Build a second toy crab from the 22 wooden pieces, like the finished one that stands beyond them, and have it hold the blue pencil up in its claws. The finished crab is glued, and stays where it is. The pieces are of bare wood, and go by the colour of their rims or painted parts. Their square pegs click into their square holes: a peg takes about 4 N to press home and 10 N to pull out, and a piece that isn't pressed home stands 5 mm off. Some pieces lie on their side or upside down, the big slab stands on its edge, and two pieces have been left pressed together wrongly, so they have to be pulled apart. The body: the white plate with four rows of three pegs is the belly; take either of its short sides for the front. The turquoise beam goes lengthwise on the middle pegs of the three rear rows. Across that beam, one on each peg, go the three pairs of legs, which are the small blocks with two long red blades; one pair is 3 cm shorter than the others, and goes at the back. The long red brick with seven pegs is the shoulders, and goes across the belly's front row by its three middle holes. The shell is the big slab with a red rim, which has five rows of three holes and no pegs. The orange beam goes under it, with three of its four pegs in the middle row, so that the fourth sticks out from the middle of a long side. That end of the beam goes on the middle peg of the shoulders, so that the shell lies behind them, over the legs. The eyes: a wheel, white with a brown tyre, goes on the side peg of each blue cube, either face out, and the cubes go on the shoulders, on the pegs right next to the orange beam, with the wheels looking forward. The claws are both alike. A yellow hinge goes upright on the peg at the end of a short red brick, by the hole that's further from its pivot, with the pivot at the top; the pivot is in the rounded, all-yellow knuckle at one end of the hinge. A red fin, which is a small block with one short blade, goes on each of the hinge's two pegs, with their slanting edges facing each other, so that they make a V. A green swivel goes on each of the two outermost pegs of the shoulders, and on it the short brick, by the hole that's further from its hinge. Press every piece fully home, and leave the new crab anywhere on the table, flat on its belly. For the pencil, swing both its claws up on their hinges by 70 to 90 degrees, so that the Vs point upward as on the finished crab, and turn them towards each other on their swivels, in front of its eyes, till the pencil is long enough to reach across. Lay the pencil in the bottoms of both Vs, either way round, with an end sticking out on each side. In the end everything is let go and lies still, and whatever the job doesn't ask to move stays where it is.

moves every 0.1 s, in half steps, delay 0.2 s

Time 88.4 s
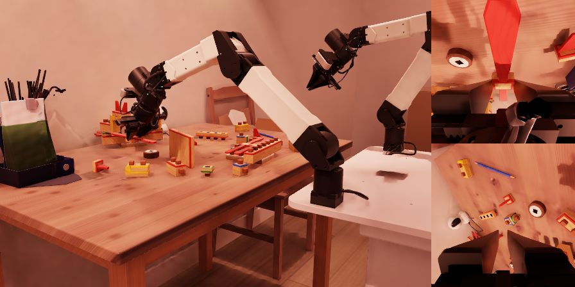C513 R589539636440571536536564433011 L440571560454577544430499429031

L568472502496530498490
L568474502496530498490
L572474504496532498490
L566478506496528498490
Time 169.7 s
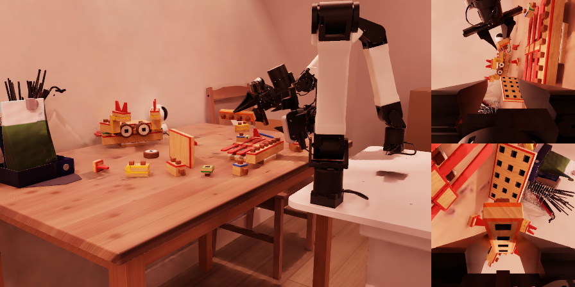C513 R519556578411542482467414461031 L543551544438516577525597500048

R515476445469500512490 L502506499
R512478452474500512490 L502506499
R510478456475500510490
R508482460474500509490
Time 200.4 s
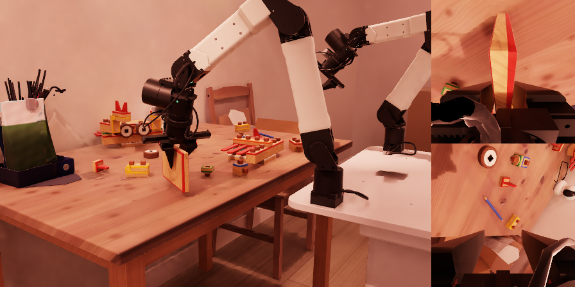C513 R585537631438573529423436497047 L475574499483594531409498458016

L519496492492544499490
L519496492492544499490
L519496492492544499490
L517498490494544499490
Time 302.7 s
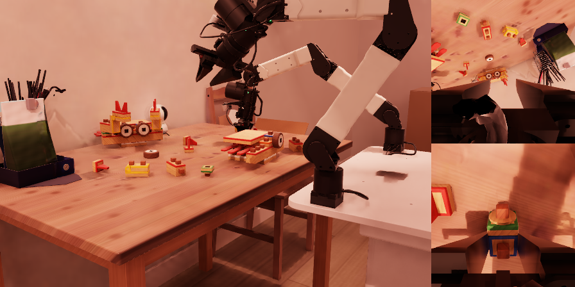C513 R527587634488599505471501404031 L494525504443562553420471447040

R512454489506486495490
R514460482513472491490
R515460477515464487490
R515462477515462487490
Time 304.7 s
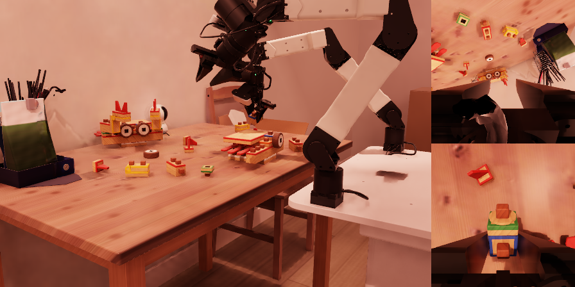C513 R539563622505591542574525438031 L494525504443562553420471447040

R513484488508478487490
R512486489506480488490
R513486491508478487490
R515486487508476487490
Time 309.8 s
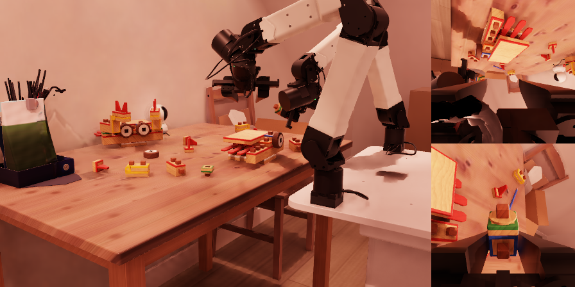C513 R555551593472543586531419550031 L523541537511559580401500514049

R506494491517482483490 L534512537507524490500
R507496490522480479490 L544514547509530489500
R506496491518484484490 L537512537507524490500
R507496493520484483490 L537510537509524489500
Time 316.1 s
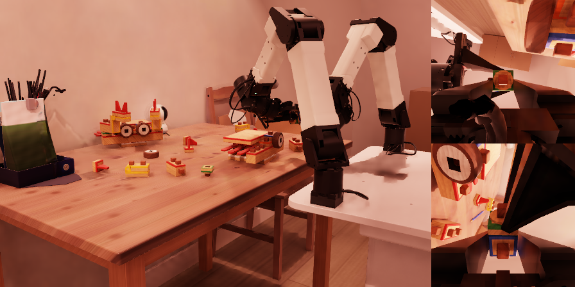C513 R563556581445518582469405500031 L562559577574532558434522572031

R511502509503504490490 L478520494491492501490
R509504506501502492490 L490506500497496502490
R508504504 L488504501
R504502502 L491502501
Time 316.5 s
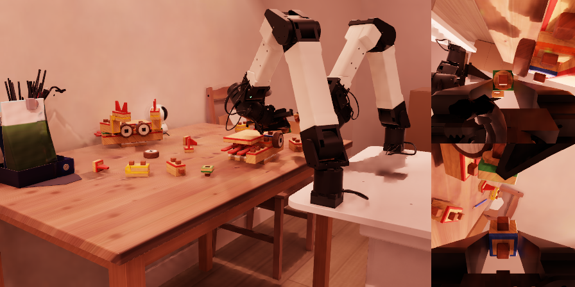C513 R567558587453521586457410498031 L556566574569541560428530562031

L492500503
L494498505
L494498505
L494498505
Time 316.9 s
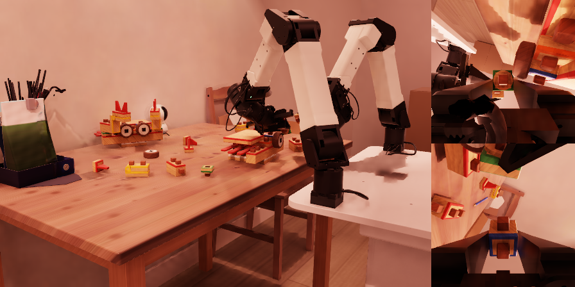C513 R568558588453521586456410498031 L556567573569541560428531562031

L495500504
L495500504
L495498504
L495500504
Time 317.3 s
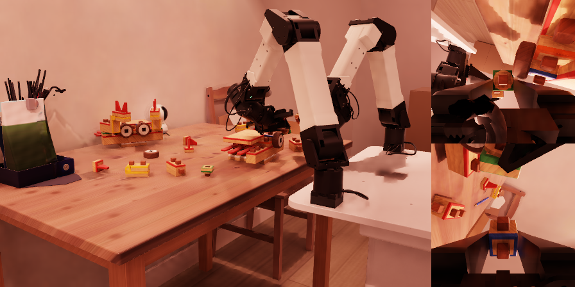C513 R568558588453522586457410499031 L556567573569541560428531562031

L497500502
hold
hold
hold
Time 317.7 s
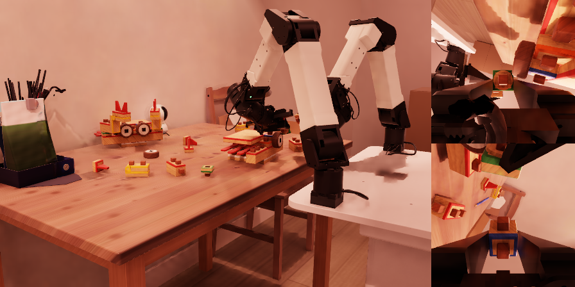C513 R568558587453522586457410499031 L556567574568541560427530562031

hold
R503492508489512505490
R507482517480524510490
R512478523475530513490
R513482525473532514490
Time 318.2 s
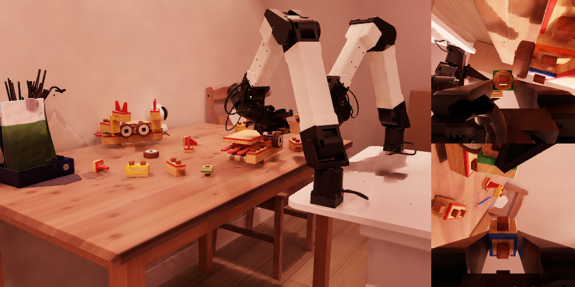C513 R568557588456525587459409505031 L556567574568541560427530562031

R513484525473532514490
R513486525473532514490
R512486523473530514490
R512488523473530517490
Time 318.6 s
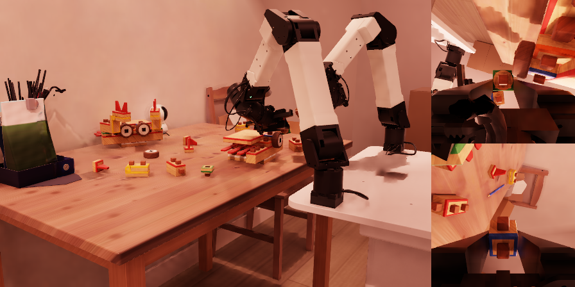C513 R569553593471537588471409528031 L556567574568541560427530562031

R514488522473532517490
R512488521475532516490
R511488522476530518490
R511488522474530519490
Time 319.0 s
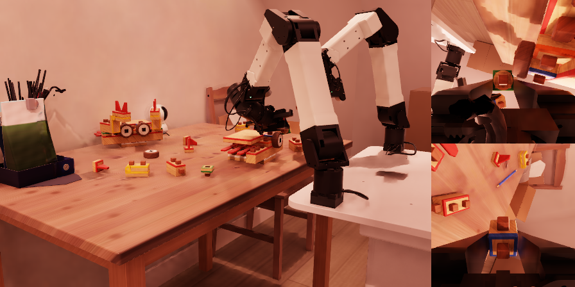C513 R571549598485551585491414550031 L556567574568541560427530562031

R511490522475530520490 L496470495
R510490520475530520490 L493440493
R505494511483520515490 L496448495501500502490
R504494512483520515490 L498466484503502515490
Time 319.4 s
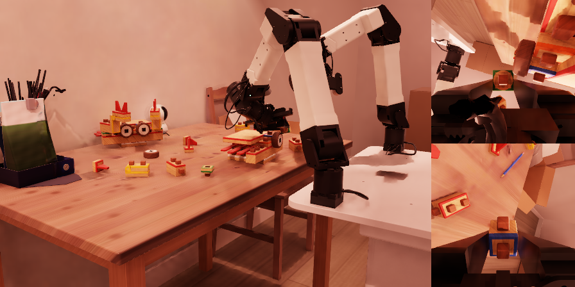C513 R573546604493563578512423563031 L553562574566543561426529560031

R506494515480524520490 L492478471501504529490
R505490521476530525490 L485480466503506538490
R504490519474530526490 L481488464502506540490
R504490519474530526490 L479498464499508540490
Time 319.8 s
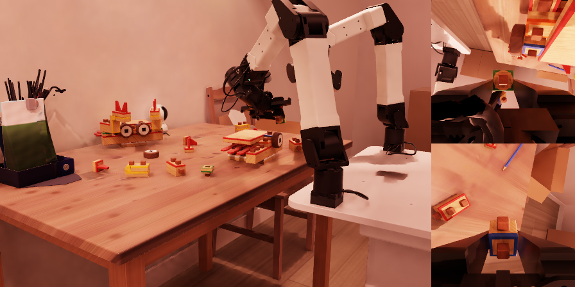C513 R575544607497571570529433569031 L549557570557553563421515560031

R504490519476528528490 L479500464499510540490
R503492518477528529490 L481502464497512540490
R503492518477528529490 L481502464497512540490
R501492519477528529490 L481506464495514538490
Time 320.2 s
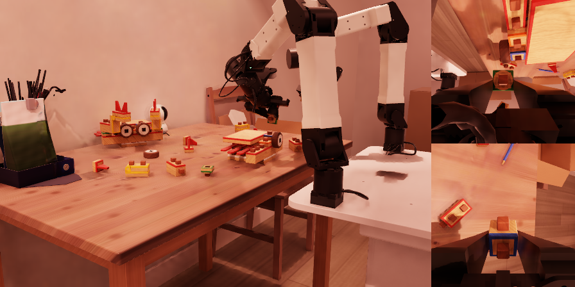C513 R577542612496580560551450570031 L542557564542568561422493562031

R501492519477528529490 L480508465495514538490
R500494520478528531490 L480510465493516537490
R500492520479528532490 L481510467490518537490
R498492521480526534490 L483512466489518535490
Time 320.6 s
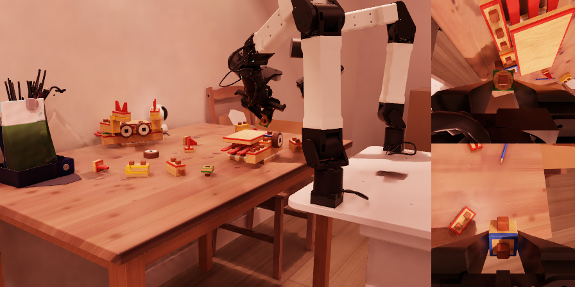C513 R579540617492586550567468566031 L536558558527578557428477566031

R498490521479526535490 L483514466489518535490
R498490521479526535490 L481516467486520535490
R496490522480526537490 L482516468486522535490
R495490524481524538490 L484518467485522533490
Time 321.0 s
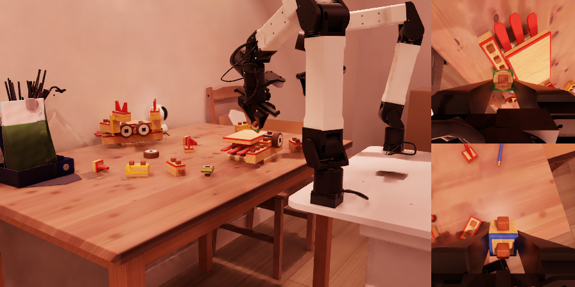C513 R582539622483589542582489556031 L529560551510587549442465573031

R493488525484524539490 L484518467483522532490
R493486525484524539490 L483520470481522531490
R493486525483522542490 L483522470481522531490
R493486527484522543490 L483524470479524530490
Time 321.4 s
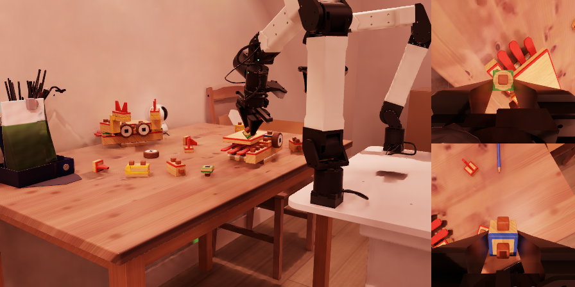C513 R585538627470589536589513543031 L523564545493592538459462583031

R491486529487520544490 L482524471478524528490
R491484529488520545490 L481526474477524529490
R492482530488518545490 L481530474476524528490
R492484533491518546490 L481532474474524526490
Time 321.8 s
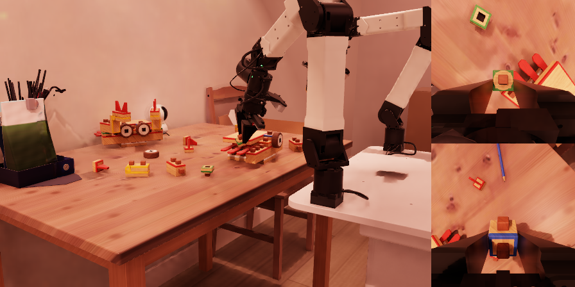C513 R587538633453582534588540526031 L516568538474593525479470593031

R492488533492516547490 L481532474473522524490
R489486523496510532490 L482536476474522522490
R485482511498504518490 L486534478475520520490
R488484504500500510490 L492528486481518514490
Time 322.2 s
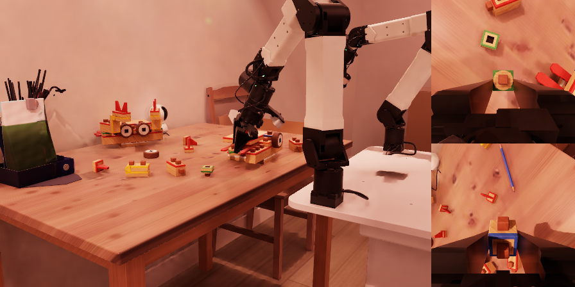C513 R589538637441572535580558516031 L511573533461591514493482598031

R491486504500500507490 L498524494487514507490
R491488504500502507490 L503524498492510503490
R491488504500502507490 L506524498496508501490
R494490505500500507490 L506520498496506501490
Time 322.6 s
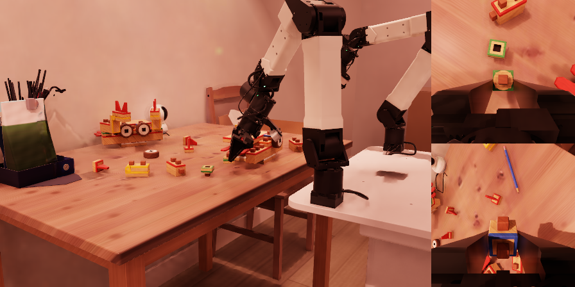C513 R588538638438571535578561515031 L508579530453588507503493600031

R497492502 L506518501494506499490
R498496501 L507518500494506499490
L509518499496506498490
L507516500496506498490
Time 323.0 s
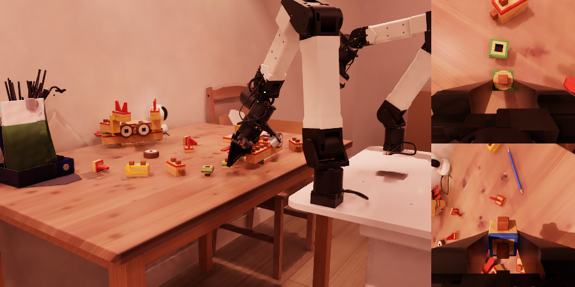C513 R588537638436569535576563515031 L507581529451587506504496600031

L508512501498506497490
L510506500498504497490
L511504502
L511504502
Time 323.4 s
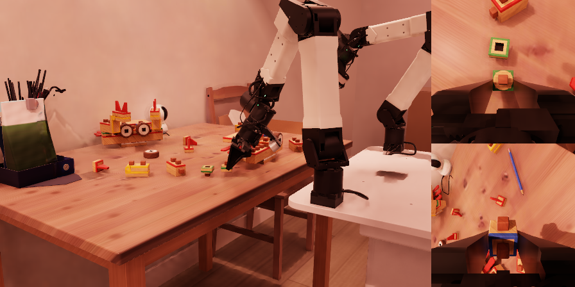C513 R588536638436569535576563515031 L507583529450586505505497600031

L511504502499504496490
L511504502499504496490
L510504500
L508504501
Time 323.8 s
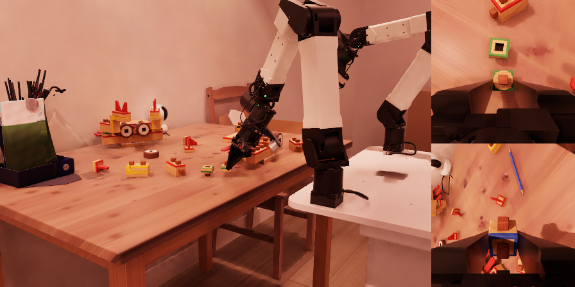C513 R588536638436568535576563515031 L507583529450586505505497600031

L504502499
hold
hold
hold
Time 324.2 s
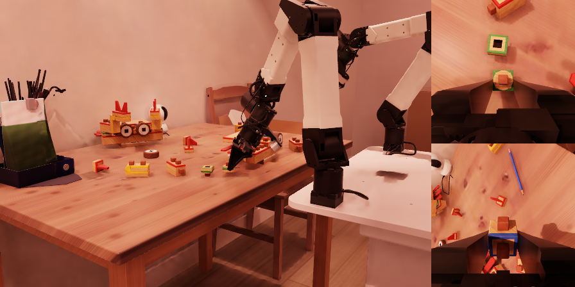C513 R588536638436568535576563515031 L508584529451587506507497600031

hold
L503510500
L506522501
L504522502
L500514503
L498506504500498500516
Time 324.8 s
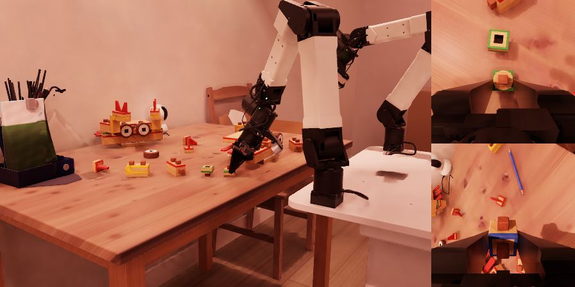C513 R588536638436568535576563515031 L509587529452587505508498600031

L498504501500498500516
L500502500500498500510
hold
hold
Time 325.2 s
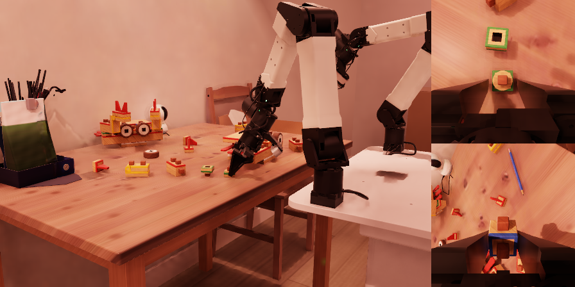C513 R588536638436568535576563515031 L509587529452587505507498600045

hold
R497522502488508494490 L512474499
R494546505475514486490 L524448495
R494560505467518482490 L513440488512488496500
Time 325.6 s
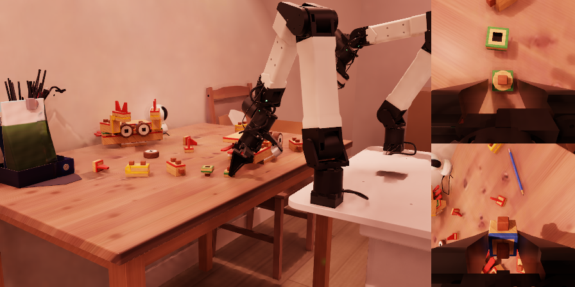C513 R587538639437570534577563513031 L509586529452587505507498600045

R494560505465520483490 L499448478520476490500
R494560505467520482490 L490454475525472487500
R494558505469522481490 L488456477526472488500
R495560504469522478490 L486454481529472489500
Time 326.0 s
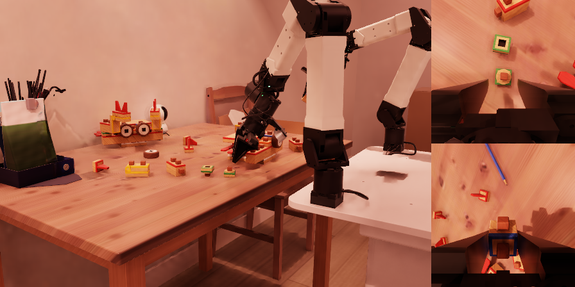C513 R586548640447581525583556494031 L510576527453588510498488599045

R495560504469522478490 L486454481529472489500
R497560502469522478490 L485452479529472489500
R496560501471524477490 L486450481529472489500
R496562501471524474490 L486448481532472489500
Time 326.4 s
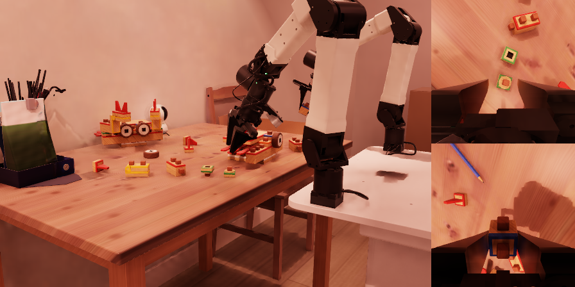C513 R584562641463592512587539471031 L507566521457589518477470592045

R496562501473524473490 L486448481532474489500
R498562501473522473490 L484448482533474491500
R500560500473522470490 L484448482533474491500
R502562499478520474490 L484444482533474491500
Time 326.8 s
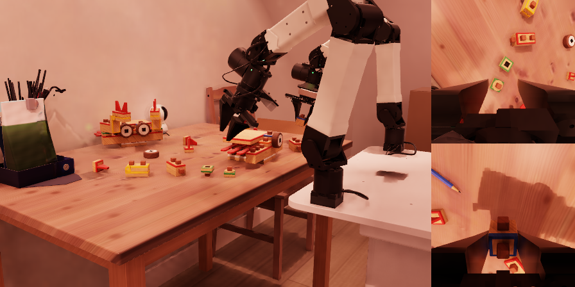C513 R583572642476597502587522455031 L504558517458587526461457581045

R502564496482516478490 L483442483534474493500
R504540495491508487490 L483442483534476495500
R504516495495504494490 L482442481534476495500
R502502496 L482440481535476494500
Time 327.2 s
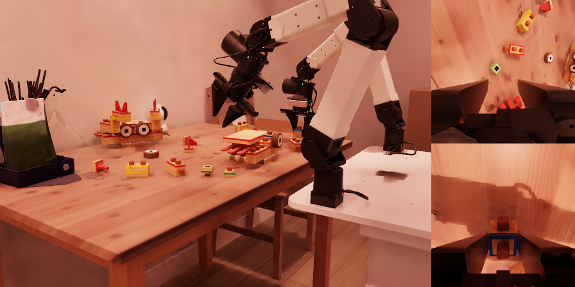C513 R582583642489599491583504444031 L501548512456582536446444563045

R502502496 L482438481536476496500
R502502496 L483440483535480497500
R504504495 L485446486530482498500
R505504494 L490454490524486500500
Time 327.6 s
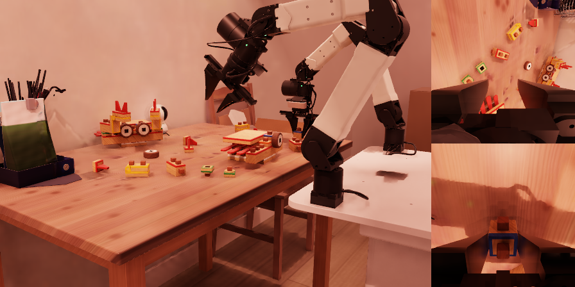C513 R582584642489599491582504443031 L497538508451575545436434540045

R505502496 L495472496516492498500
L495476496513494501500
L494476495513494501500
L492474496514494502500
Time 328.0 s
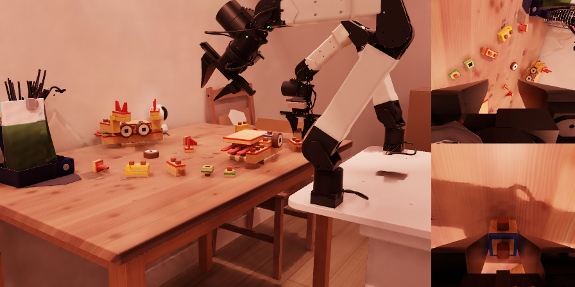C513 R582584642490599490582503443031 L495531505448570549432431526045

L493476497514496502500
L493476497511496502500
L494474499511496502500
L494476499511496502500
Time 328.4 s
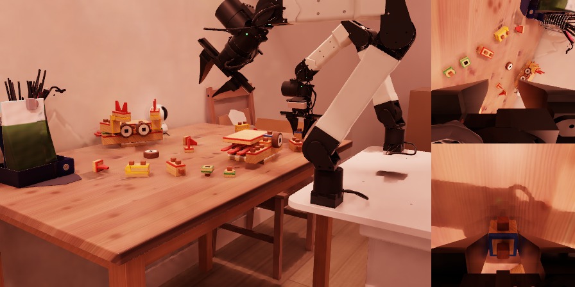C513 R582584642491599490582502443031 L494528504446566552431430518045

L496480498511496502500
L497484500507498503500
L497488502
L498490504
